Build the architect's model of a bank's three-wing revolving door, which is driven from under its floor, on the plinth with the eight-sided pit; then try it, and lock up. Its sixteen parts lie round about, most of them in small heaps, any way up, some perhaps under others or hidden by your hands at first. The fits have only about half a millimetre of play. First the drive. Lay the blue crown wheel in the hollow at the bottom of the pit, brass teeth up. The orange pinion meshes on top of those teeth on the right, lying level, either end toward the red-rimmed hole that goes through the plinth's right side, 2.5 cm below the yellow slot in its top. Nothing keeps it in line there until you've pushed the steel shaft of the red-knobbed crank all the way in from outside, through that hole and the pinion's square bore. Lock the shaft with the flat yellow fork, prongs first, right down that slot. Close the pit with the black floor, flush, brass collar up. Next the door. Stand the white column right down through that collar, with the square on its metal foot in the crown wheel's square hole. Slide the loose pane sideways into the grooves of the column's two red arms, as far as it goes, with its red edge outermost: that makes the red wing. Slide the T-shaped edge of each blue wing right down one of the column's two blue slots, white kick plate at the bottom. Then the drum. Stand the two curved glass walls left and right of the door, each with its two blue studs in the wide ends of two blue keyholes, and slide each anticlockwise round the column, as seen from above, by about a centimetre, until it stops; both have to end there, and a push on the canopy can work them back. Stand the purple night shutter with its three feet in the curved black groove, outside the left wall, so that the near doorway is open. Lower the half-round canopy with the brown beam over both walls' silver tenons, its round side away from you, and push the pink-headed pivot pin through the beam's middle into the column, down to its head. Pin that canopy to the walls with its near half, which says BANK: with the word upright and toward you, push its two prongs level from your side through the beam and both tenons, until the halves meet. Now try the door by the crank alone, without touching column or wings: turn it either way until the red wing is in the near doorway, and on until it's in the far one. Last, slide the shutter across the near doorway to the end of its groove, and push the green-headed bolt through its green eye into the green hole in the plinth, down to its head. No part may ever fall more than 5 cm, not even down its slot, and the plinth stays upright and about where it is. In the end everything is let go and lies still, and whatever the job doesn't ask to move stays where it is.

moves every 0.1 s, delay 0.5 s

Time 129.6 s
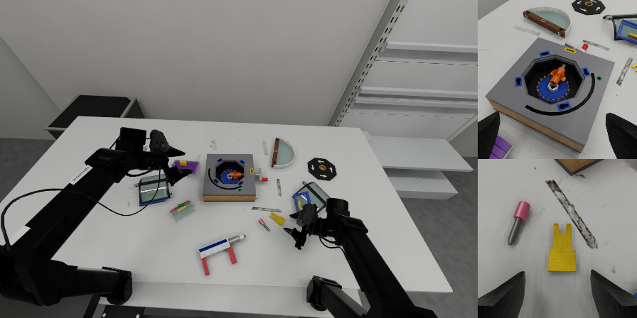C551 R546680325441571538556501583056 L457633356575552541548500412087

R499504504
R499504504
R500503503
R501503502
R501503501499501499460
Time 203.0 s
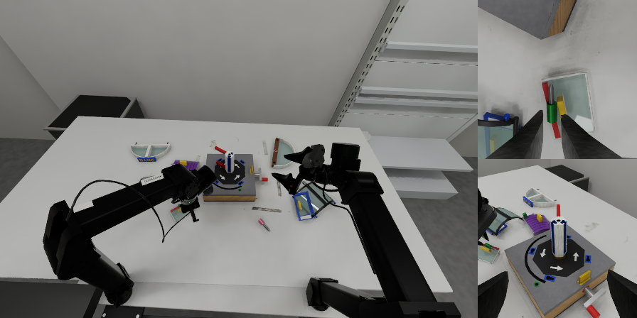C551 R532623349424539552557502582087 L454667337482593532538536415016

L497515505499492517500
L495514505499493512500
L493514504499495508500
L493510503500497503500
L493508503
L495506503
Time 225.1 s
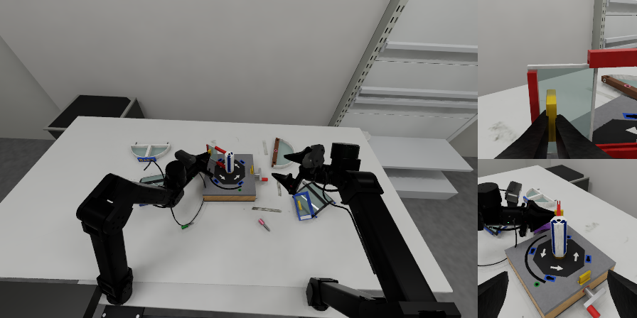C551 R532623349424539552557502582087 L472657388556499583583502444008

L506499495
L506499495
L507499495
L507499495
L507499495
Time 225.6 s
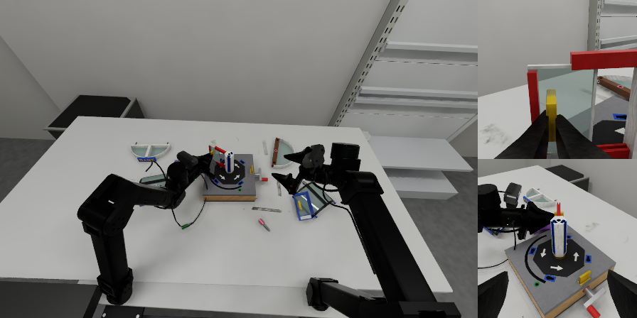C551 R532623349424539552557502582087 L475656386558498581581502442008

L507499495
L507499495
L507499495
L506499496
L506499496
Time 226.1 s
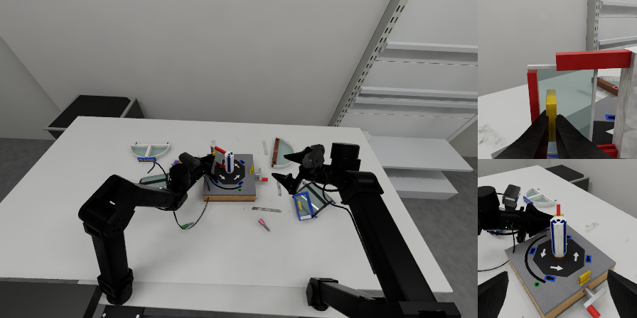C551 R532623349424539552557502582087 L478656384558498581581502442008

L506500495
L506500495
L506499495500502500493
L508500494499503500493
L508500495499503500493
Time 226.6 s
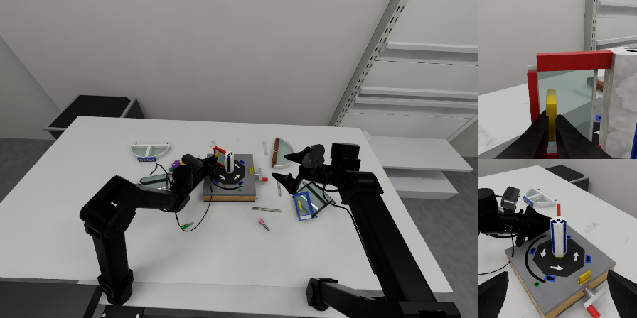C551 R532623349424539552557502582087 L480656383558498581581502442008

L508500494499504500493
L509500493500504500493
L509500493500504500493
L510500493500505500493
L513500491500506500493
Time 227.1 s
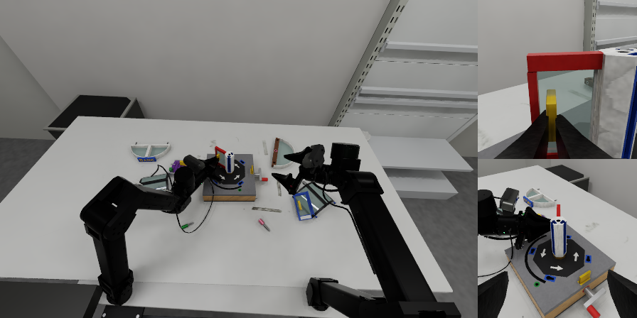C551 R532623349424539552557502582087 L482656381558498581581502442008

L513500491500506500493
L515500490500507500493
L518500488500508500493
L518500488500509500493
L518500488499509500493
L518500488499509500493
L517501488499509500493
L517501488500509500493
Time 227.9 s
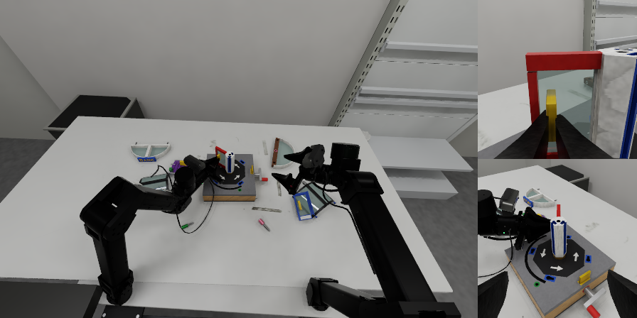C551 R532623349424539552557502582087 L482656381558498582582502442008

L517500488500509500493
L500500500500500500493
hold
hold
hold
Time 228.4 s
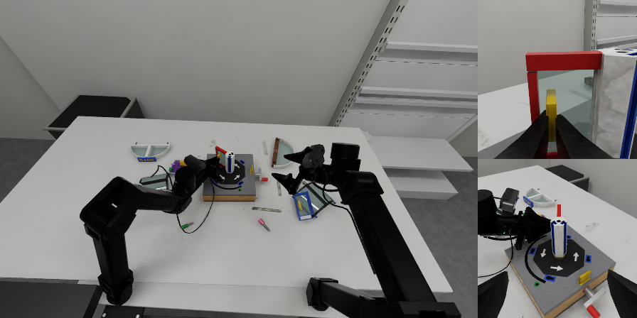C551 R532623349424539552557502582087 L482656381558498582582503442008

R514496494499500499500 L501500499500500500516
R527493488499500498500 L501500499500500500516
R523492488 L500500500500500500512
R520491483 L492500493
R523487480 L486500485
R518488483 L488498488
R515487481 L491499482500501501539
R518484478501499502500 L492502472499503504539
R515485480501499503500 L494501474499503504524
R505492488500498503500 L508505480497505506506
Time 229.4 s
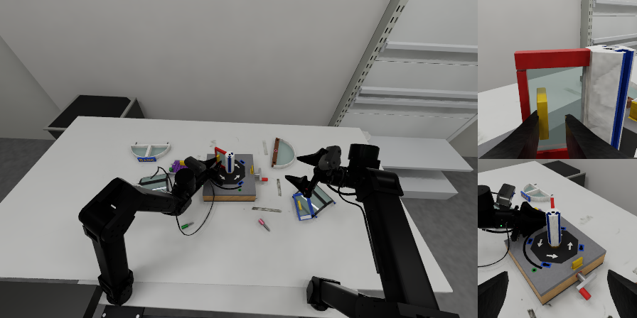C551 R545619344425541553558502581087 L482657377559499580580502441022

R500497495 L520509481496508509500
R499498498 L519509485496507509500
R499497499 L519509486496507509500
R499497499 L524509485496508510500
R499497499 L520508488496508508500
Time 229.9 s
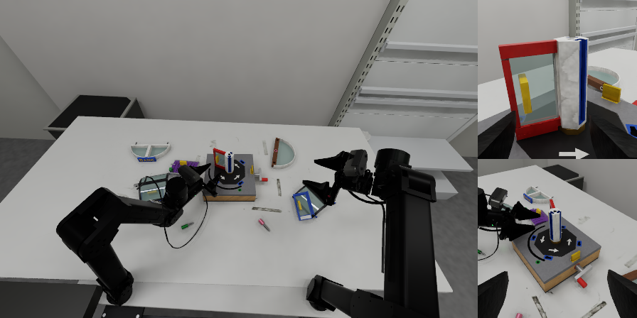C551 R552614336424539553558501582087 L481657366565503576576505435060

R499498499 L521508490497508509500
L527507489497508510500
L525506490497508509500
L525508492496508509500
L529507492497508509500
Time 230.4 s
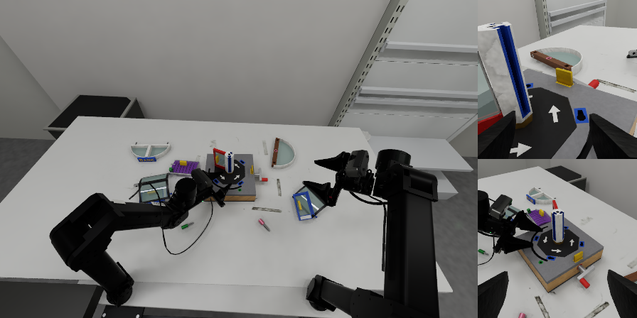C551 R552613336424538552557502582087 L494661356576519562561510422060

L530506491497509508500
L529506492497508508500
L531506493498508509500
L534505492498509509500
L519505496498505506500
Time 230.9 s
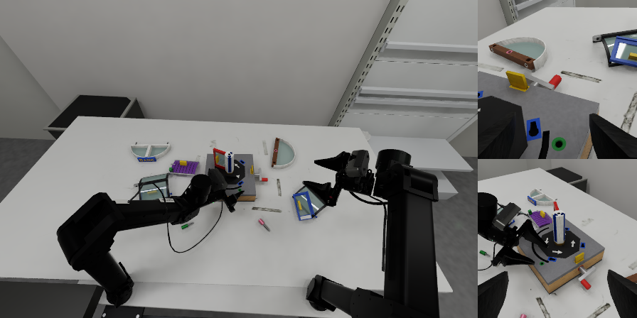C551 R551613336423538552557502582087 L507662351582530549547514413060

L518506496498505506500
L526505495499506507500
L534505491499508507500
L520505494499505506500
L518507495499504506500
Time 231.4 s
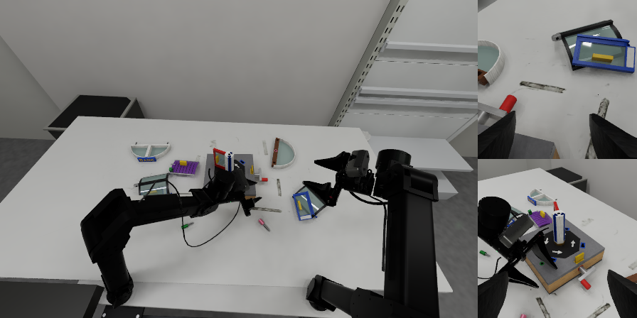C551 R551613336423538552557502582087 L523663345585540534531515406060

L525507494499505506500
L529509490499506506500
L519509492499505505500
L514510499499502504500
L513510504
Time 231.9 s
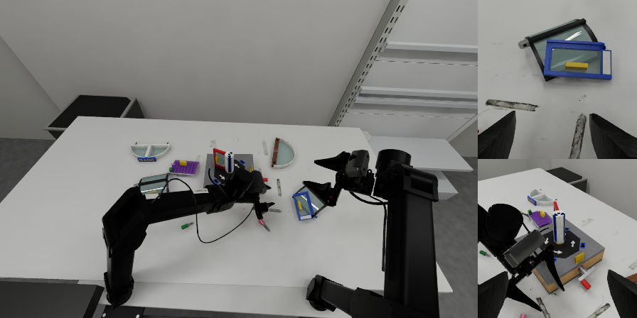C551 R551613336423538552557502582087 L535664342585548524519515403060

L513511502500500502500
L510509503
L508507505501499502500
L506506505
L505507505
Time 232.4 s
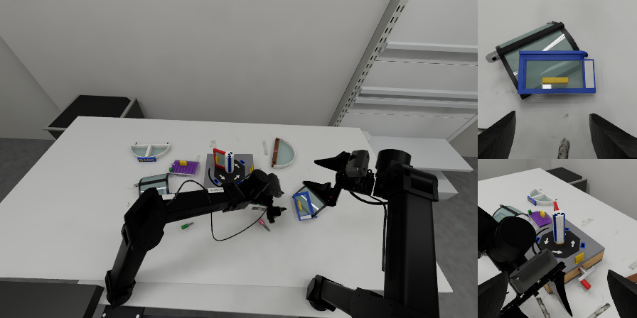C551 R551613336423538552557502582087 L546667337584553515509514401060

L505507505
L505506505501499502500
L504506505
L501505505
L499504505
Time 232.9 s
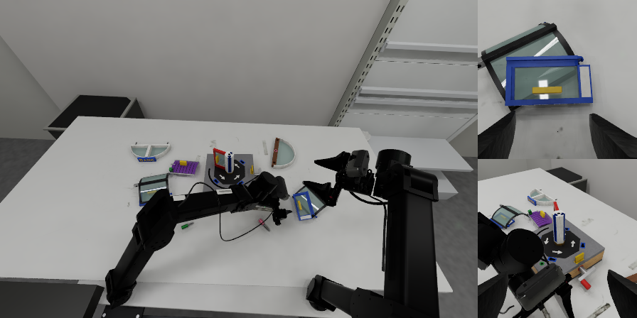C551 R551613336423538552557502582087 L552670336583553513507514401060

L499503505
L499503505
L498503505
L498502505
L499501503
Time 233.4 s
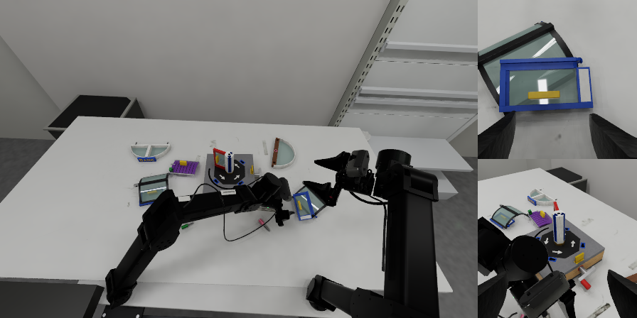C551 R551613336423538552557502582087 L553671336583554513506514401060

L499500502
hold
hold
L510507504
L521514508500499500500
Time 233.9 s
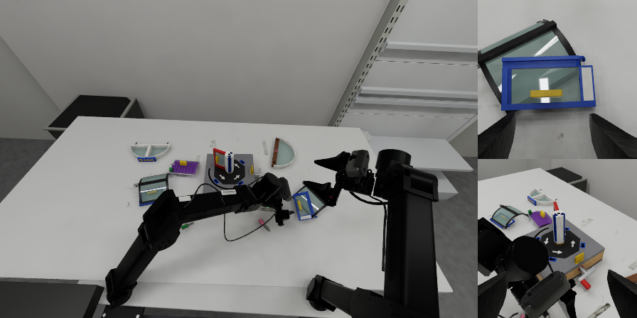C551 R551613336423538552557502582087 L553672337583555514507515401060

L521518506
L517515501
L513508501
L510506500
L507505500
L506504499
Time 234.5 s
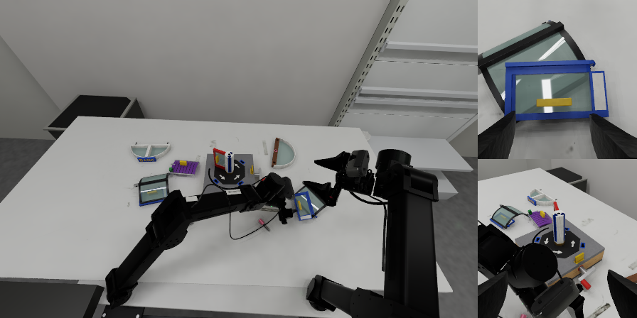C551 R551613336423538552557502582087 L559676340582555515508516402060

L504503499
L504504499
L503503498499499501460
L501502498499499501460
L501501498499500500460
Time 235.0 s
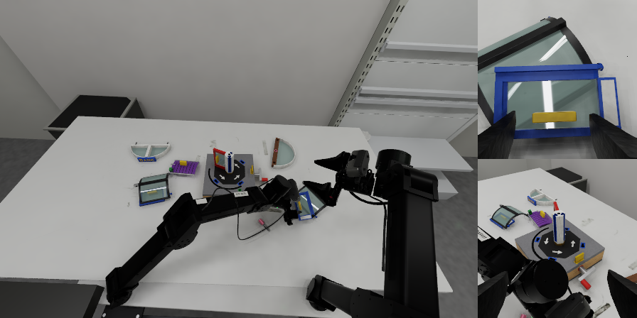C551 R551613336423538552557502582087 L564679341582555515508516402060

L501501499500500500466
L501501499500500500465
L501501499500500500465
L501494498
L500487499
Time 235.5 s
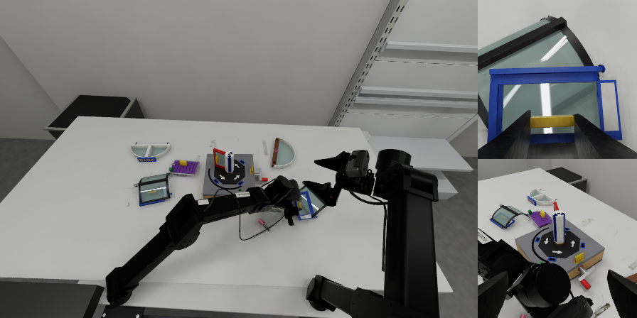C551 R551613336423538552557502582087 L564680341582555516508516402035

L500472499
L501459500
L501466500
L500483499
L499498499
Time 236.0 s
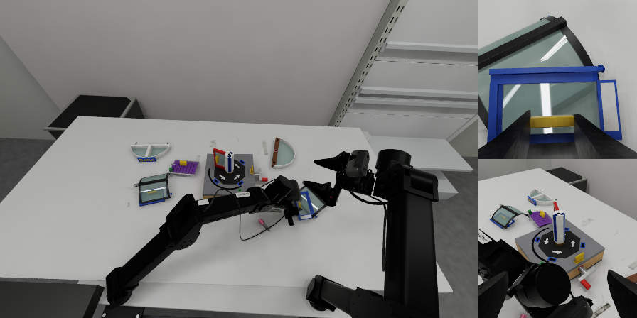C551 R551613336423538552557502582087 L564679340581556515508515402035

hold
L501497500
L501497500
L501497500
L501498500
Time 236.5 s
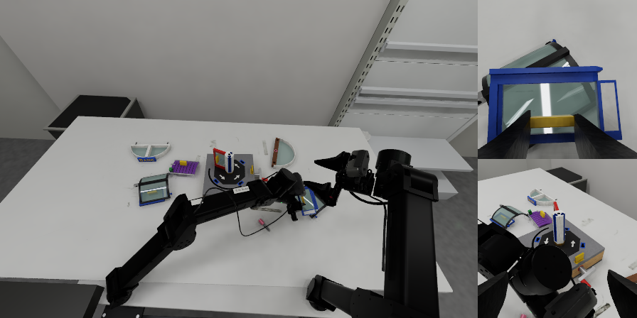C551 R551613336423538552557502582087 L564669340581556516508515402035

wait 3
L493497500504506501490
L487495500509512503490
L483492501512516504490
L481490501513517504490
L481492498513518503490
L481493496513518503490
L481492496513518502490
L480491495513519502490
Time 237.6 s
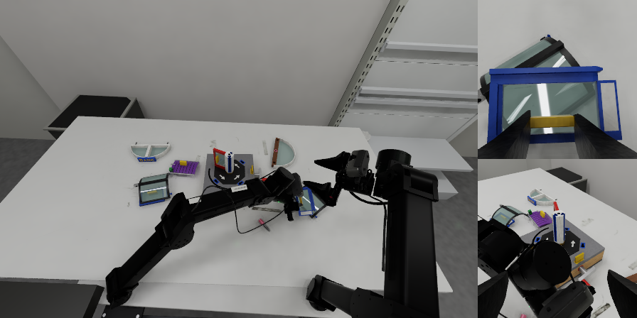C551 R551613336423538552557502582087 L561668341581557512497524403035

L480491495513519501490
L480492494512519501490
L480492493512519500490
L479491493512519499490
L479490492512518498490
